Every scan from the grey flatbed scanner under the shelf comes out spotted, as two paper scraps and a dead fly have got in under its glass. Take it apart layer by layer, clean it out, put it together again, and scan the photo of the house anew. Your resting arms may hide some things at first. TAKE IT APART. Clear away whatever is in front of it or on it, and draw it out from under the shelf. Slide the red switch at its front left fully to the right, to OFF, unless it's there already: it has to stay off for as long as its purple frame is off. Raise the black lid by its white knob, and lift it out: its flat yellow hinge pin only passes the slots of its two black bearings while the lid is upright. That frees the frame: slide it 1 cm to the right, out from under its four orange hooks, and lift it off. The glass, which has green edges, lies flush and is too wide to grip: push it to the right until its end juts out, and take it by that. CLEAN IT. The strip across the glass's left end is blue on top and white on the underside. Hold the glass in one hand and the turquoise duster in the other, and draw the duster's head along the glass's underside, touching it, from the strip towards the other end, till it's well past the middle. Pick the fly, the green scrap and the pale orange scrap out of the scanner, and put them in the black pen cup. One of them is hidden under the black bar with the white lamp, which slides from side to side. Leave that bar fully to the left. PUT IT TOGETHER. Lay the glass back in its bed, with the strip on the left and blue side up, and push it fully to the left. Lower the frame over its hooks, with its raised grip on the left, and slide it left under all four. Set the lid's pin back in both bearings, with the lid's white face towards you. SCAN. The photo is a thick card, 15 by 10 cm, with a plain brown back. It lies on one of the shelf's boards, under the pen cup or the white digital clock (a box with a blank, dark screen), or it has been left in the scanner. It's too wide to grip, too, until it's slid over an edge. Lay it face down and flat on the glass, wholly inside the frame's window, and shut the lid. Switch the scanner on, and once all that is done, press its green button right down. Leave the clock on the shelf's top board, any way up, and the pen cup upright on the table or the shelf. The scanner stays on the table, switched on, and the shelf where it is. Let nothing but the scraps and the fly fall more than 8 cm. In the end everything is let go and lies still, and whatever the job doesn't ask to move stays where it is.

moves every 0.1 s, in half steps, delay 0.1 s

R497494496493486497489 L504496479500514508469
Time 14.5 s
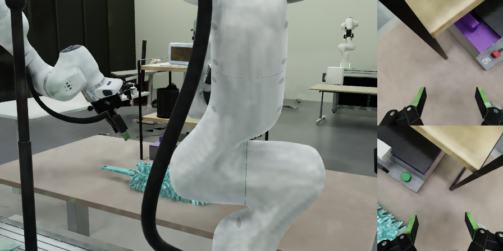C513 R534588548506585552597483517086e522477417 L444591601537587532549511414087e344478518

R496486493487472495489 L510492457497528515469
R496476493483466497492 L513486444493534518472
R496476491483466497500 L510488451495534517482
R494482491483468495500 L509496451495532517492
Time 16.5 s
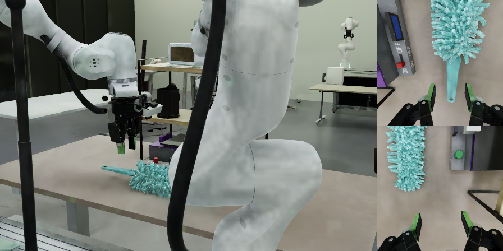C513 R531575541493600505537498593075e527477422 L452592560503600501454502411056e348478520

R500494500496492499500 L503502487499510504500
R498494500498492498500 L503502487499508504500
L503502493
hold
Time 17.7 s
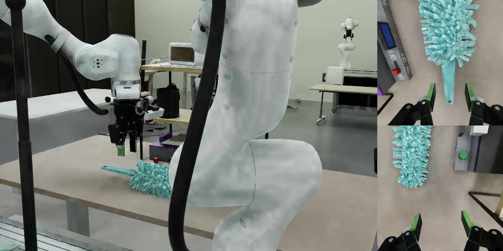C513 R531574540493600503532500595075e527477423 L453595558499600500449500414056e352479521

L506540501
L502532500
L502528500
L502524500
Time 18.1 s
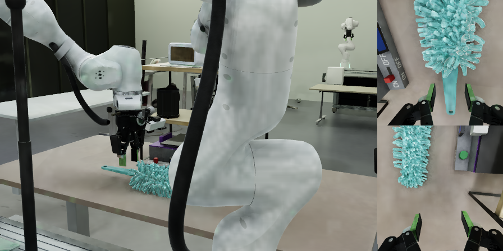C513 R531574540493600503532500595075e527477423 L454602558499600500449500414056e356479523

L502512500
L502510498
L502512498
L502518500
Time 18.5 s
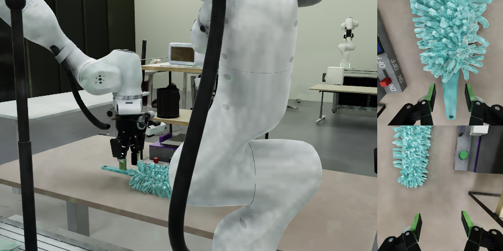C513 R531574540493600503532500595075e527477423 L454604558500600500449500414056e357479523

L502518500
L500516500
L500508500
hold
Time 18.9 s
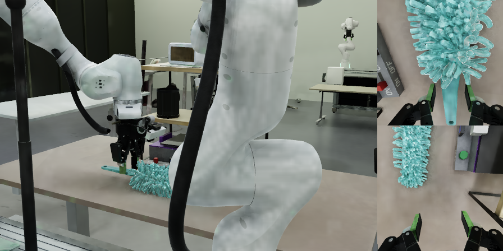C513 R531574540493600503532500595075e527477423 L454607558500600500449500414056e359480524

hold
hold
hold
L502500500500500500460
L500500500500500500460
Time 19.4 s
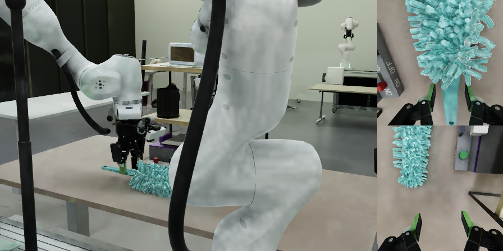C513 R531574540493600503532500595075e527477423 L454607558500600500449500414053e359480524

L500502500500500500460
L500502500500500500460
L500502500500500500466
L500500500500498500467
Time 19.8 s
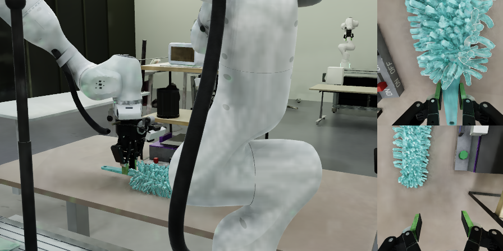C513 R531574540493600503532500595075e527477423 L454607558500600500449500414032e359480524

L500500500500498500469
L500500498500500500469
L500500498500500500469
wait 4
L498470500500500498490
L496440503497500496490
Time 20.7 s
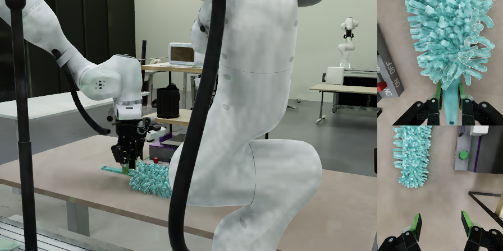C513 R531574540493600503532500595075e527477423 L454607558500600500449500414031e357479523

L495430503
R486504509500488492500 L476442511498500498490
R471506516501478485500 L463458520498500498490
R467506519502480487500 L461462520
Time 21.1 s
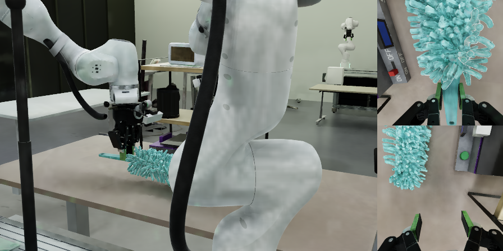C513 R527574542498600502524498597075e527478424 L450595560502600499450500414031e349478520

R475504517503480487500 L453474522
R477504519503476485500 L446492525
R469506517503480487500 L445498530
R471508518502480487500 L445494530
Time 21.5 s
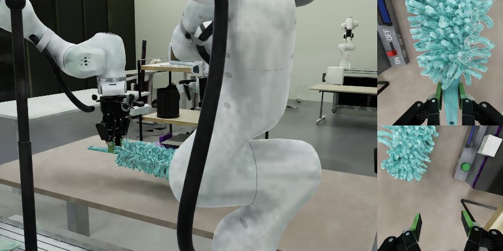C513 R521576545507600504508495600075e525478427 L439592566502600498450499413031e340478518

R477504519503476485500 L444496528
R471504518502478487500 L446498527
R469506519502478487500 L445494530
R474504522503476487500 L442496528
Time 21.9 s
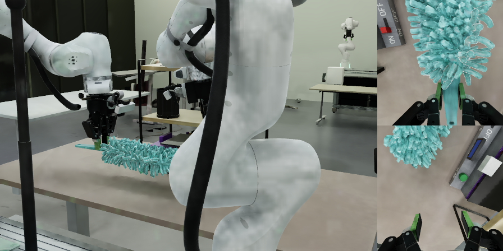C513 R516576549516598507491494599075e523478430 L429591571502600498450500414031e333479515

R471504518503480487500 L445496530
R473506516503480487500 L446496527
R473506520503476485500 L444496528
R471506518502478487500 L446498527
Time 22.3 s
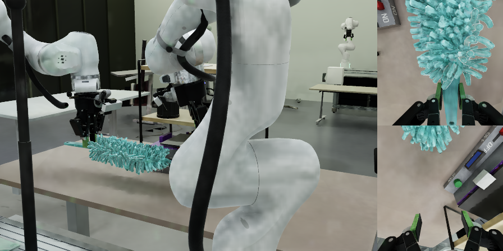C513 R510577553525596513473494596075e521479433 L417591578502600498450499413031e327481512

R473508518503480487500 L444496528
R476506521505476487500 L442496528
R473508516504478489500 L444496528
R474512513504480489500 L444498528
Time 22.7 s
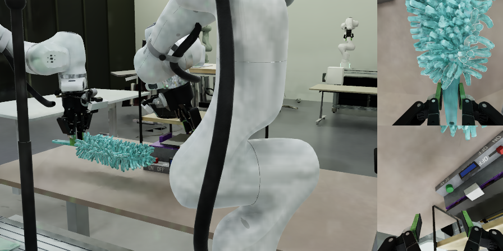C513 R503579556531593519457495590075e519479436 L405591584502600498450500413031e322482509

R478512521505476487500 L444498528
R475514517506478489500 L447498529
R477518515508478488500 L446498527
R479516518509476486500 L442500528
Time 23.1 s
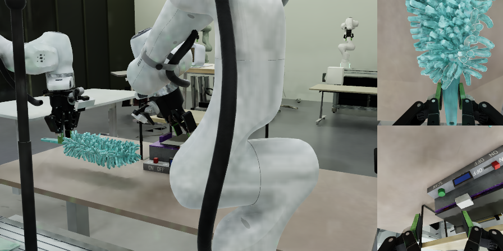C513 R499581560536589529443497582075e517480438 L395591589502600498450500414031e319484506

R478518515508480488500 L446500525
R477522519510478488500 L453516522
R478522521512472487500 L461530518
R482522512509480492500 L473528518
